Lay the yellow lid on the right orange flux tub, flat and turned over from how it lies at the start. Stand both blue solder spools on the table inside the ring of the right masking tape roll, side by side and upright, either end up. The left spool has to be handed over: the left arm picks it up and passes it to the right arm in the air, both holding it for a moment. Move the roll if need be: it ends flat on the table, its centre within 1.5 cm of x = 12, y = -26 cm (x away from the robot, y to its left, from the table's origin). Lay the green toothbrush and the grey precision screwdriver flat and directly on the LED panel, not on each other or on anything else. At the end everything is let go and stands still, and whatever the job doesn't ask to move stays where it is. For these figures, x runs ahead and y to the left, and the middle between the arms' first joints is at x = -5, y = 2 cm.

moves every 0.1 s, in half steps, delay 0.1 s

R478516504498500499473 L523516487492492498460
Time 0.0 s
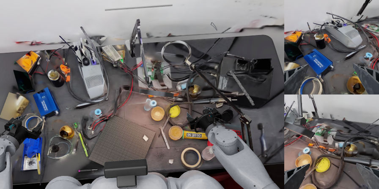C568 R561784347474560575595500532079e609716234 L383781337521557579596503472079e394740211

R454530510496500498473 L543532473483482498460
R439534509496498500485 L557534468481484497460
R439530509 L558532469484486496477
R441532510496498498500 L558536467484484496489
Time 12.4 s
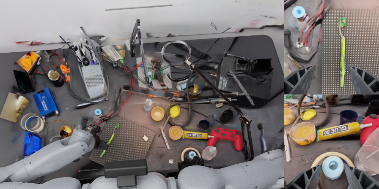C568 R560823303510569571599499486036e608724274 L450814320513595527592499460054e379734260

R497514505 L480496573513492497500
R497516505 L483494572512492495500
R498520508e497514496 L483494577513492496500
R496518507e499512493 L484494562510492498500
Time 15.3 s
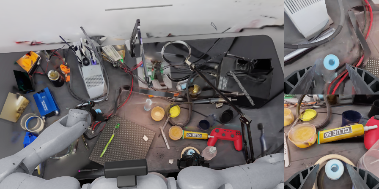C568 R560821307510570571599499486046e609723271 L443822357513587548596500473054e386742271

R486464522 L503520511
R483468525 L503520511
R485474520 L502516510
R488478514 L503512508
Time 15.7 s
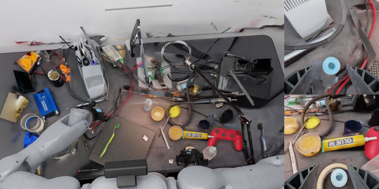C568 R557815311510569571599499486046e610720269 L444826359513587548596500473054e388744272

R492482512 L502510505
R495486511 L503508504
R493488510 L503506504
R494488508 L503506504
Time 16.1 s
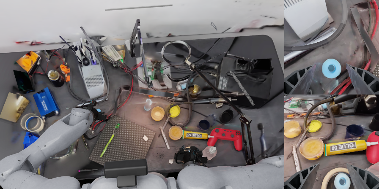C568 R556813312511569571599499486046e610719269 L444827360513587548596500473054e389744273

R494488508 L502506505
R494488508 L500506504
R494490508 L501504503
R495494504
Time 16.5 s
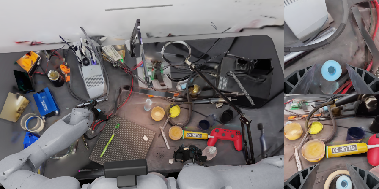C568 R555811314510569571599499486046e610719269 L444828361513587548596500473054e389745274

R498498504
hold
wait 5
R500498500500500500510 L500500500501500498460
R500498500500500500510 L500500500501500498460
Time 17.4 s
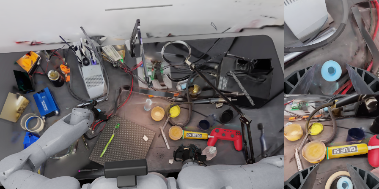C568 R555811314510569571599500486049e610719269 L445828361514587548596500473041e389745274

R500500500500500500506 L498502499500500500460
L498502499500500500467
L498500499500500500467
L498500499500500500467
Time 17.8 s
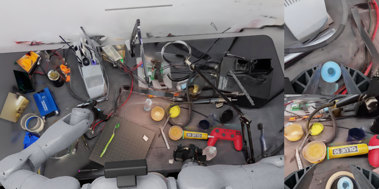C568 R554811314510569571599500486055e611718269 L445828361514586548596500473034e389744273

R476496517496498516500 L501472494
R451490533494498533500 L503442490
R467484535500498522500 L507448499
R467484535500498522500 L519452494502498487490
R449486534494498533500 L533450479496494478490
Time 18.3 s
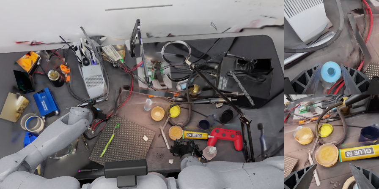C568 R546810319495573568597518487055e611716268 L446820358516587547596497474034e386742271

R466484532500498522500 L523460487497496483490
R465482529500498522500 L528466485498494479490
R448484527492498532500 L541464472493490470490
R440474534494498538500 L548458468493490465490
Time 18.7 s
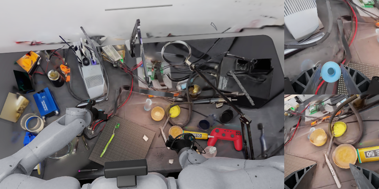C568 R536807324479573565591538487055e611714267 L453813354528585545596479480034e384740268

R442472531496498538500 L547460470494490463490
R444472521496498538500 L542462470492488462490
R447472516494498538500 L541464472491488464490
R450474506494496538500 L541468474493490465490
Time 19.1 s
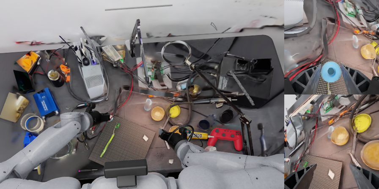C568 R523801328457567561577562485055e611713268 L462806347546577543588453490034e381738263

R452472502494496538500 L541470474494490463490e495500470
R455476500492498537500 L535474475491488464490e497504471
R455476500494498538500 L536474478490488463490
R454482499493498539500 L535476480492490462490
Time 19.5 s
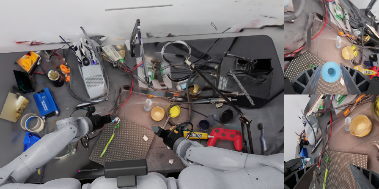C568 R513795328439555557557581484055e611714269 L470801342562566543573431500034e380737258

R455486500492496538500 L534478482492490462490
R455490504492496538500 L530484482491488464490
R456492507493496539500 L527484487491488464490
R459496506493496539500 L524488488490488463490
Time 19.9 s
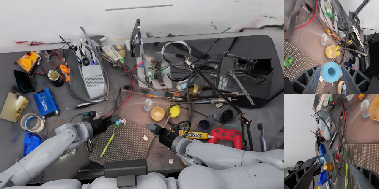C568 R504792329424537553532593480055e609719274 L477797338574550545551415509034e380739254

R461500507492496538500 L525488490491488461490
R457504509494498529500 L522490491493488465490
R456506511495498518500 L516494495492490471490
R459502510497496514500 L513496496494492477490
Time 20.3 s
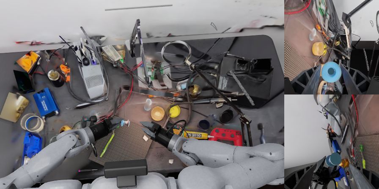C568 R497792332417523551512596476055e606725280 L481794337581533549528406518034e382742251

R468500510498498513500 L511496497495494479490e514524485
R475504510498500508500 L511496497495494479490
R479504505499498506500 L508494502496494482490
R484502505499498506500 L506496501497494485490
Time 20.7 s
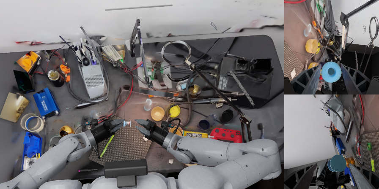C568 R492792334415518550506597475055e603730284 L483794336583524551514404522034e384745249

R487502503 L504494502498496490490
R489502503498500504500 L504496500498496490490
R489502503 L506492501498496486490
R489502503500500504500 L507494499497496483490
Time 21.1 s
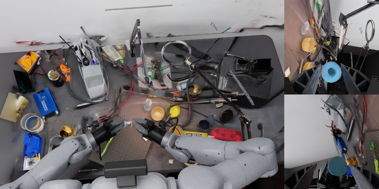C568 R490792335415517550504597474055e601732285 L484793336583518553506403524034e385747248

R487502503500498504500 L507496499497496485490
R490504502 L505498498497496489490
R496500500 L504498500
hold
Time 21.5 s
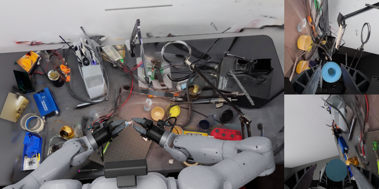C568 R489793336414515549502597475055e600733286 L485793335583513554498403526034e386749247

L501496503
L501496503
L501496503
L501496503
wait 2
R500502496
R499504493
R498506490
R498506490
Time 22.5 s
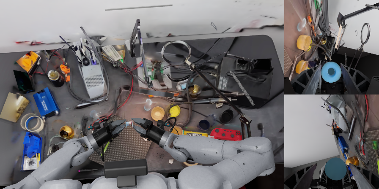C568 R489793335414515550502597475055e600733286 L485793335583513554498403526034e387749247

R498504495
hold
hold
hold
R498500499499500502460
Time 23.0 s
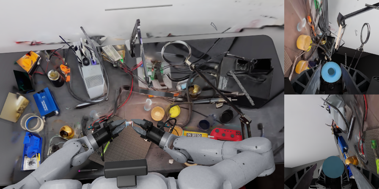C568 R488793334414515549502597474055e600733286 L485793335583513554498403526034e387749247

R501500498499500502460
R501500498500500500460
R500500500500500500466
R500500500500500500466
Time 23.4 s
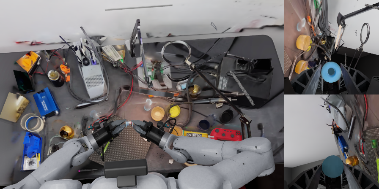C568 R488793334414515549502597474034e600733286 L485793335583512554498403526034e387749247

R500500500500500500466
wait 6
L498500499500500500517
L498500499500500500517
R513500500 L469502500500500500515
R526500502 L437502499
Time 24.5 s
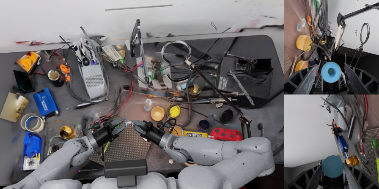C568 R489793334414514549501597474034e601733285 L483792335583511554497403525050e386748247

R528500503 L441506501
R542508497502502492490 L445510510504506509500
R560514488502500483490 L441512519510516516500
R553514489501500485490 L443508527511512514500
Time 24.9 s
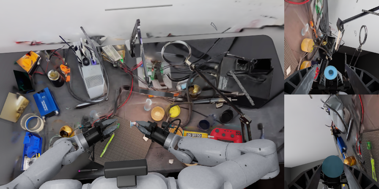C568 R497795333415519549507596475034e603729282 L472794336586515549504403523050e383744248

R552516486504502479490 L445506533512512515500
R554524474503500472490 L442512531512520520500
R544518480502500479490 L450508531511514514500
R545516483503500477490 L451506533512512515500
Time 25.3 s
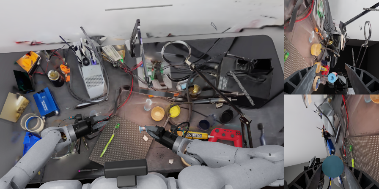C568 R506799328419531549522595476034e608723276 L461796342588521542517402514050e382742253

R553522476503500468490 L448512532514520521500
R542516483502502479490 L458504530511512514500
R540514484502502479490 L459504531511514514500
R549522475505500469490 L451512525514522521500
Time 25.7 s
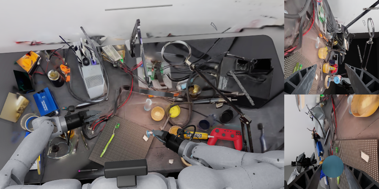C568 R514803324425544549539590478034e610717270 L453798346590529532530405503050e383742260

R558524471505500464490 L438508542518522523500
R558524471502500465490 L440510539518524523500
R555522472502500465490 L444510539517524524500
R555520472503500463490 L446508535517522524500
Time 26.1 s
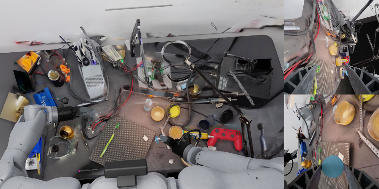C568 R526809318439561550561577481034e612712265 L440801352589542520545412484050e385741270

R550518472503500463490 L450506535517524524500
R549518471503500463490 L450508533517524524500e517468567
R544516471503500463490 L454508533517524524500
R542514470502500465490 L452512527516524526500
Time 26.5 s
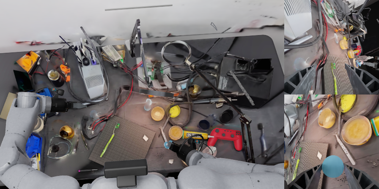C568 R536813313458574552580557483034e613708261 L430803358583555511555424465050e389737282

R538510470504500466490 L459512528517524524500
R537510472502500465490 L461514527517526524500
R532510469502500465490 L467518526517526524500
R528508472504500466490 L470518523517524524500
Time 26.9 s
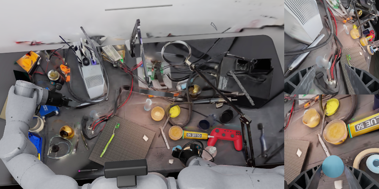C568 R545815308479581555593534485034e613708260 L422807363573568504558440445050e394733292

R524508470502498465490 L475522519516524526500
R521508472501498467490 L480524517516526526500
R517506475500500478490 L486526513517526524500
R515506476499498488490 L490528511517526524500
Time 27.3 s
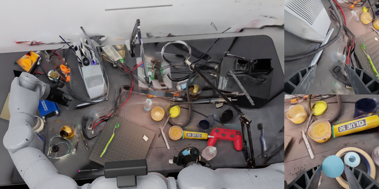C568 R551817303498583556598512486034e612712263 L417812367560580501556459428050e398731297

R518504478500498491490 L495528504517526524500
R522504480500500491490 L501524503517526524500
R523504482500502491490 L503522499516528526500
R520504483500502491490 L503518499515526523500
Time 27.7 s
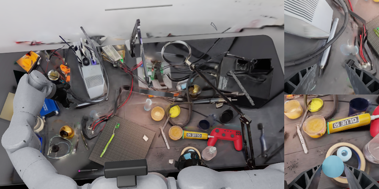C568 R555817299502582557599507486034e612712263 L416817368544590502547479415050e397730297

R513502489 L504510497509516514500
R507502490499498497490 L500510496507514513500
R508502493502498496490 L499512497510516516500
R511502492 L504510497509516514500
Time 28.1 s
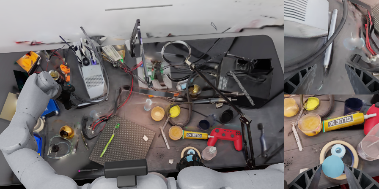C568 R557818297505582557599503487034e612712263 L417820369534594505538491408050e394729295

R509502491499500497490 L502508496507514513500
R510502494500500496490 L499508497507512513500
R510502494 L502508496506512510500
R505502494499500497490 L500506496504510509500
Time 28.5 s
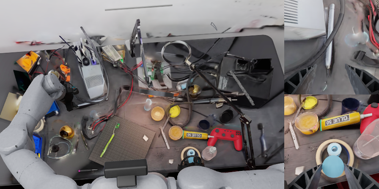C568 R559818296507582557599501487034e612712263 L417821369527596507530499405050e393728294

R504500497 L500502496502504505500
hold
L496502498
hold
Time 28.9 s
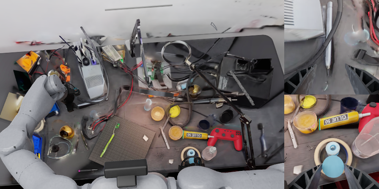C568 R559818296507582557599500487034e612712263 L418821369525597508529501404050e393728294

hold
hold
hold
R497510505 L502506501500502500480
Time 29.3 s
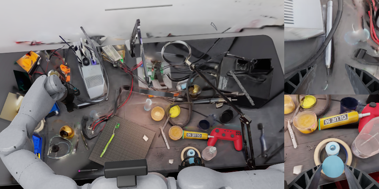C568 R559818296507582557599500487034e612713263 L417821369525597508529500404050e393728294

R495520509 L503514504500506500481
R497522510 L502518505498506499489
R498520508 L501520503498504499500
R501514512 L501518503500504500500
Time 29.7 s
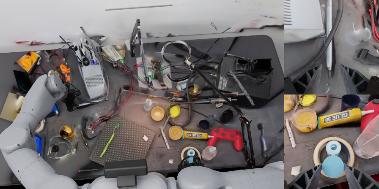C568 R559822297508582556599500487034e612715265 L418824370526596507525500403031e395729296

R500508518 L502518501
R501510516 L502518501
R499516511 L502518501
R500514509 L502516501
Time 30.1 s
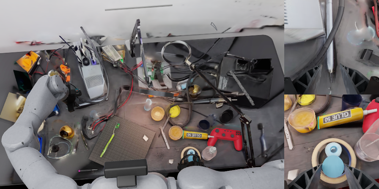C568 R559824299508582556599500487034e611717266 L418827371526596507524500403031e397731297

R501510512 L503516499
R499510502 L503514499
R497510492 L503514499
R497508487 L501510498
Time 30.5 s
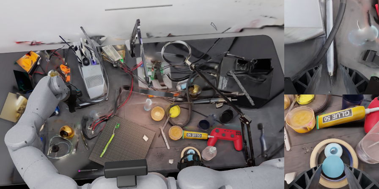C568 R559826299507582557599501487034e611719267 L419829371526596507524500403031e398732298

R498506490 L501510498
R498504490 L501510498
R497504487 L503510499
R497506487 L503510499
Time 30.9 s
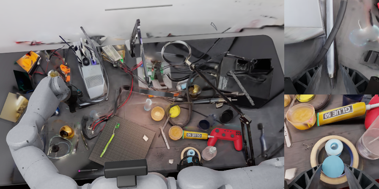C568 R559826297507582557599500487034e610720268 L419831371526596507524500403031e399733298

R499506493 L503512499
R500506496 L503514499
R501506498 L501512498
R501504498 L501506498
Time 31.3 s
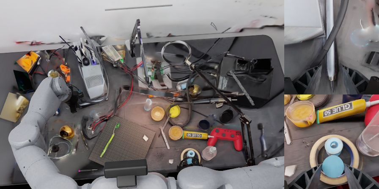C568 R558827296507582557599500487034e610721268 L420832371526596507524500403031e401734299

L499504497
hold
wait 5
R498500499500500500514 L500500500500502500469
R500500500500500500512 L500500500500502500469
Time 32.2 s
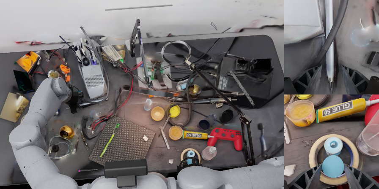C568 R558828296507582557599500487035e610721268 L420833371526596507524500403018e401734299

R500500500501502498511 L500500500500500500483
L500500500500500500485
L500500500500500500485
L500500500500500500485
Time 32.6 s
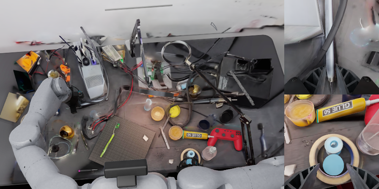C568 R558828296508582557599500486045e610720268 L420833371526596506523500403016e400734298

R500470504 L505498482
R498440508 L508496462
R502434510 L510496458
R493452535504498500500 L511488456500498500490
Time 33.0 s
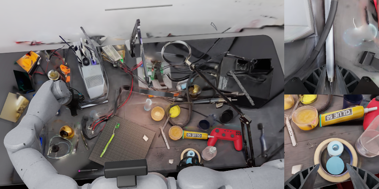C568 R558819296508582556599500486045e611716266 L420833365525597506524500403016e395733294

R484464557506496501500 L515478454500496500490
R481468564506496501500 L514476455499496497490
R480478561507496499500 L513458466499488497490
R480486561507494499500 L512438472501478498490
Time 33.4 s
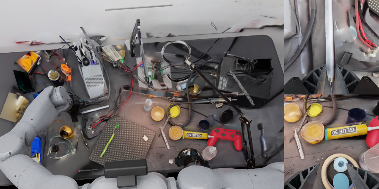C568 R554814307506581559599500490045e612713264 L423828356524597506529499404016e388729287

R480492561506494501500 L515426479503476499490
R486494545506496501500 L511448488501486498490
R491496545504496500500 L526470475501486498490
R492498550504496500500 L540480457500478500490
